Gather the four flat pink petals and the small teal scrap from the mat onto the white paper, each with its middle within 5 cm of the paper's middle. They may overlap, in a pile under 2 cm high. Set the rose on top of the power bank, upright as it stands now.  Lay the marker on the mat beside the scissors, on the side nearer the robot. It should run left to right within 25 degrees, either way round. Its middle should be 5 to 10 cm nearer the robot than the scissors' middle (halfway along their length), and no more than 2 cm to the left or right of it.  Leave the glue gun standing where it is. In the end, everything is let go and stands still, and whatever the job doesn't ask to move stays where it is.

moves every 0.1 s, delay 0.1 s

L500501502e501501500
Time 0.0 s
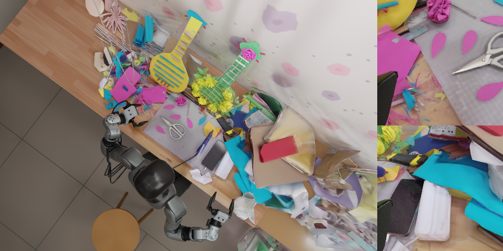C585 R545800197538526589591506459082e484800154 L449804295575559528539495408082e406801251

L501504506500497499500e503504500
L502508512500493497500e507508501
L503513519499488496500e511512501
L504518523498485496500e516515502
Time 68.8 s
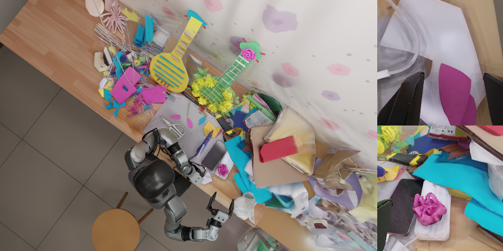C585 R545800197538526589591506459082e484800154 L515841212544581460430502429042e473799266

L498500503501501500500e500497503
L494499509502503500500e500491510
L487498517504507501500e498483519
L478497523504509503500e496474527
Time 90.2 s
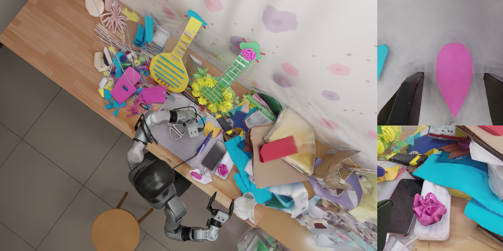C585 R545800197538526589591506459082e484800154 L504845285503599487404499472029e464772285

L495503499500500503472
L495503499500500503479
L495503499500500502479
L495503499500500502479
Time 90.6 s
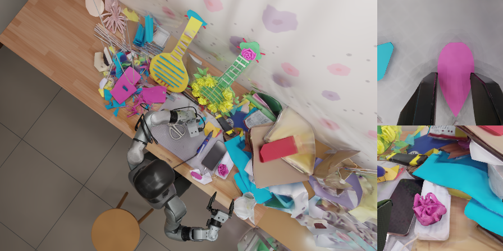C585 R545800197538526589591506459082e484800154 L504845285503599488404499471023e464772285

L496503499
L496503499
L497502499
L497502499
L497502499
L497502499
L497502499
L497502499
L497502498
L497502499
L497502499
L497496499499500501507
L497490499
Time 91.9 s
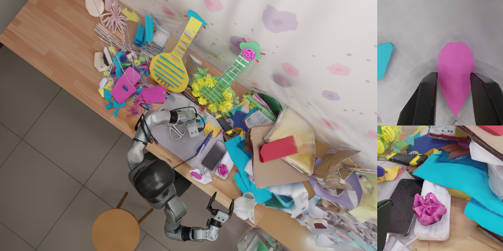C585 R545800197538526589591506459082e484800154 L504845285502599488404498471023e464772285

L498485499
L504486500
L507489500
L507493500
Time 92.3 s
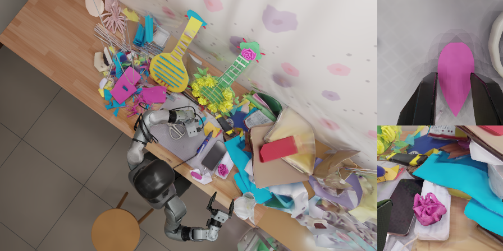C585 R545800197538526589591506459082e484800154 L501843285498599487404494471023e463770285

L508493501501500497500
L508493502501500497500
L508493502501500497500
L506496501
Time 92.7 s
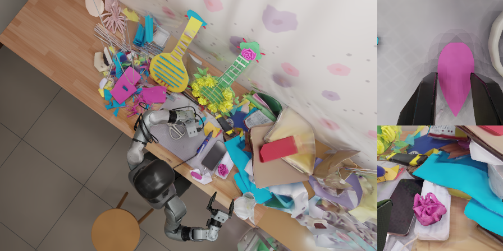C585 R545800197538526589591506459082e484800154 L502842285498599488404495471023e463770285

L505497500
L503498500
L502499500
hold
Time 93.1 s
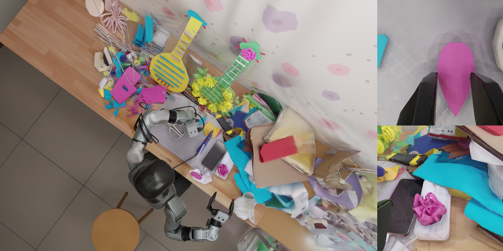C585 R545800197538526589591506459082e484800154 L502841285500599488404496471023e464769285

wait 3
L509496498500498498500e503499499
L530484494500493493500e513496494
L557468485499486488500e524491486
L574454472495479484500e533487478
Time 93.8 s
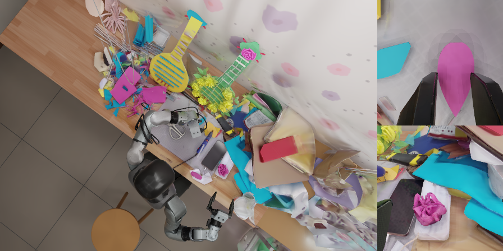C585 R545800197538526589591506459082e484800154 L512836282508599489406503466023e468768282

L576445458490475484500e536484470
L565443447486475487500e533482466
L548449440483478492500e528484465
L529462446483483497500e520488470
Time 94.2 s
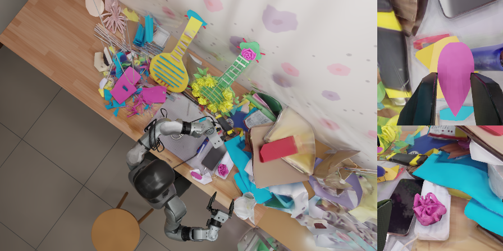C585 R545800197538526589591506459082e484800154 L538817263528594481419513443023e480763272

L515476463487488500500e512492480
L506489484494493501500e505496490
L501496498498496501500
L500499503
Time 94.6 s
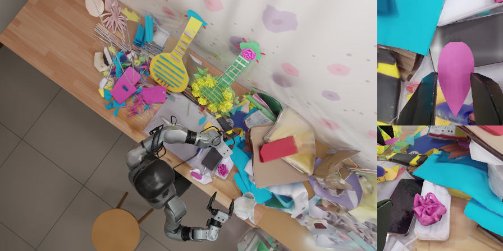C585 R545800197538526589591506459082e484800154 L542811253530591473425506434023e484760266

L500499502
L500499502
hold
hold
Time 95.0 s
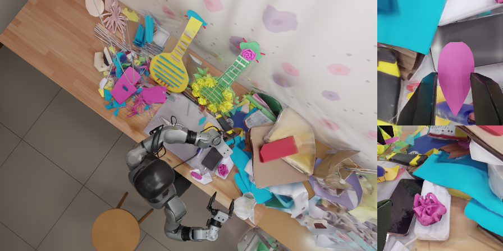C585 R545800197538526589591506459082e484800154 L542811253531591474425506434023e484760266

hold
L499504496e501501499
L497515481498501502500e504505495
L492529461497502505500e508510488
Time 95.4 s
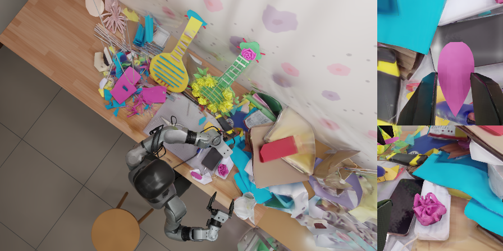C585 R545800197538526589591506459082e484800154 L542812251531591473425506434023e485761264

L482544444496502510500e511516482
L469552436497501513500e512519478
L457553435498502516500e510520477
L447549439501503517500e508520476
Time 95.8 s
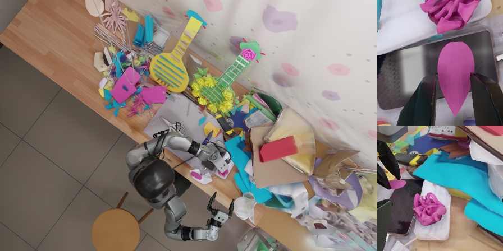C585 R545800197538526589591506459082e484800154 L533828229518593469422494437023e488766257

L444542449502504517500e506518477
L449532462503503514500e503515482
L463520478503502510500e502510489
L480510490501501506500e501506495
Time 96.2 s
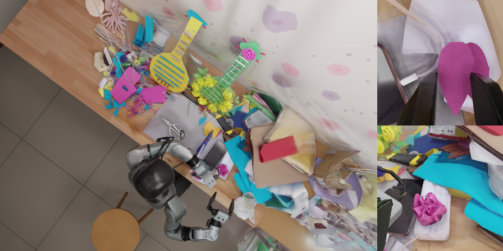C585 R545800197538526589591506459082e484800154 L517839214501596472421484441023e490770251

L491505497
L495504498
L496503498
L496503498
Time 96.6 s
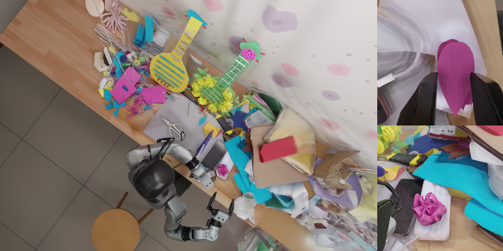C585 R545800197538526589591506459082e484800154 L516840213500596473421483441023e490771250

L496503497
L497502498
L498501499
hold
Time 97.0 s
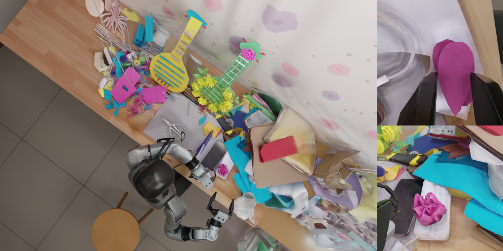C585 R545800197538526589591506459082e484800154 L515840213498596472421482441023e490772250

hold
hold
hold
L500499500500500500514
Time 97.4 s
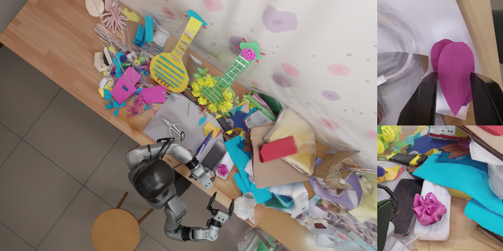C585 R545800197538526589591506459082e484800154 L515840213498596472421481441023e490772250

L500499500500500500512
L500499500500500500507
hold
hold
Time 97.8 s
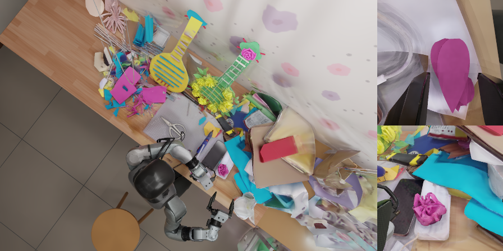C585 R545800197538526589591506459082e484800154 L515840213498596472421481441034e490771250

hold
L504496502500501498500e500497501
L512489509499503495500e499491506
L523478518498506491500e498483512
L530466526498510488500e495476517
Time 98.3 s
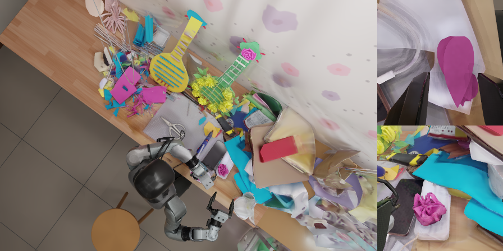C585 R545800197538526589591506459082e484800154 L518836216502596470420484443034e489768253

L529456530500515487500e492471519
L524450532502518487500e489469520
L517448531504520488500e487468518
L509451530506519491500e485471516
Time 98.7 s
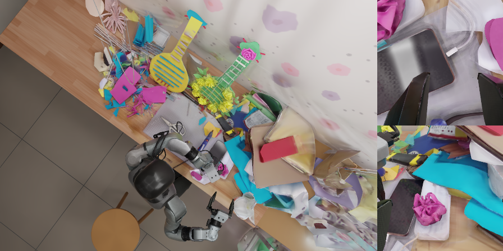C585 R545800197538526589591506459082e484800154 L527820228511595470410497457034e486758259

L503460524507517493500e487477511
L500474516506512496500e491485507
L500487507503507498500e496493502
L501495502501503499500
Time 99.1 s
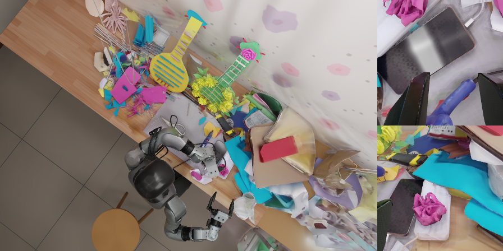C585 R545800197538526589591506459082e484800154 L528809235512596474404504471034e483752263

L502497501
L503497502
L503497502
L503497502
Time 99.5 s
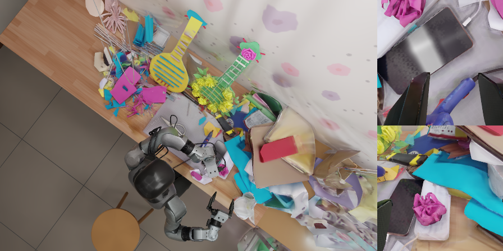C585 R545800197538526589591506459082e484800154 L528809235512596473404504472034e483751263

L502498501
hold
hold
L504502509501497498500e499502504
L512508534502490495500e495507514
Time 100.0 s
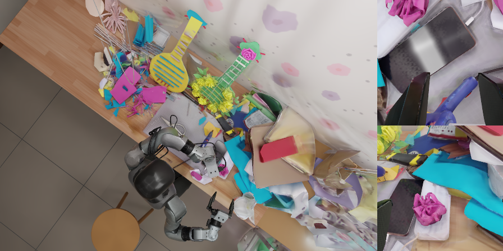C585 R545800197538526589591506459082e484800154 L528808235513596474404505472034e482752265

L517519570504480493500e489515526
L512533606507472492500e482522536
L495544631513468493500e475527540
L468553642518467497500e468530538
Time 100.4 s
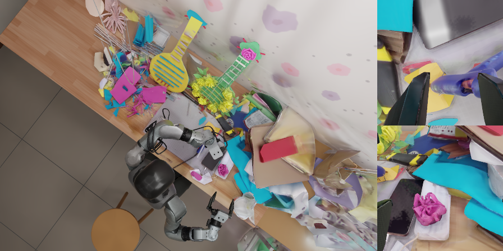C585 R545800197538526589591506459082e484800154 L532818269528595488419516443034e477758274

L472536591513480500500e479519523
L456535584514483503500e477518518
L440537586516483505500e473519518
L425539589517481508500e468519518
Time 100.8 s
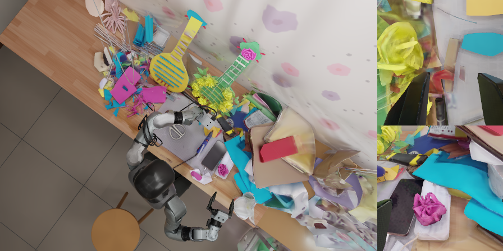C585 R545800197538526589591506459082e484800154 L515833306526596513438527426034e467765283

L445524556512490507500e480512510
L474511524506497504500e492505504
L491505507503500502500
L497504501
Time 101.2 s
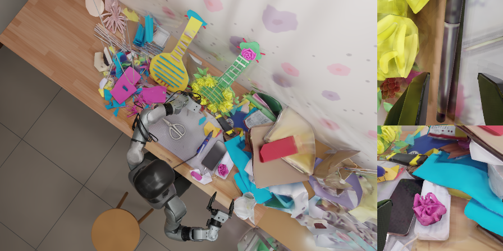C585 R545800197538526589591506459082e484800154 L502838320519595525444532424034e461769287

L497504500
L497504499
L497503499
L498503499
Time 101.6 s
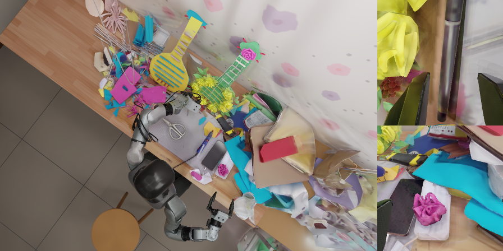C585 R545800197538526589591506459082e484800154 L501838320519595526443532424034e461769287

L499502499
hold
hold
hold
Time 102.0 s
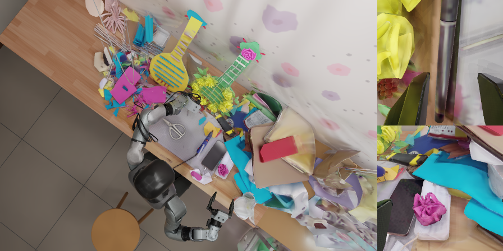C585 R545800197538526589591506459082e484800154 L501839319518595526443531424034e461769286

L500502502500501500487
L500504504500502500487
L500505505500503500492
L500504505500504500500
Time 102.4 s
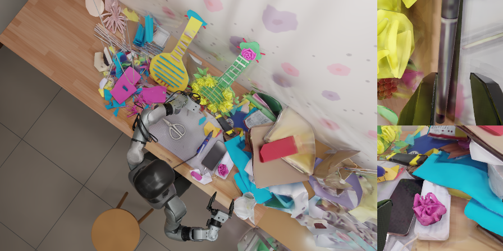C585 R545800197538526589591506459082e484800154 L501840321518595526442532425022e461770286

L500503505500503500500
L500503504500503500500
L501503503
L500503503499503500500
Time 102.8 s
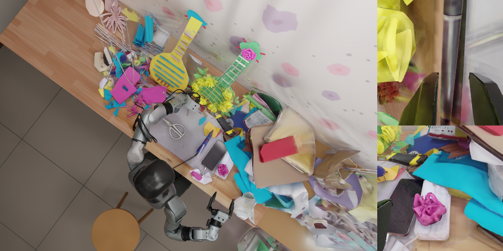C585 R545800197538526589591506459082e484800154 L501842322519595525440532427021e461772286

L500502503
L500502503
L501503502
L501503501
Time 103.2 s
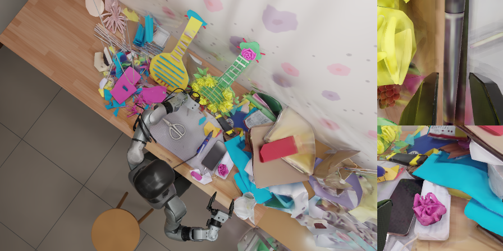C585 R545800197538526589591506459082e484800154 L501843323520595524438531428021e462774286

L501502501
L501503501
L501503501
L502503501
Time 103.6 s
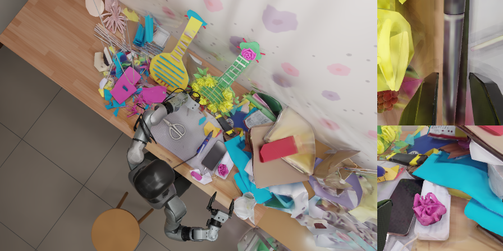C585 R545800197538526589591506459082e484800154 L501844323520595524438531428021e462775286

L501503501
L501504500
L500504499
L499503498
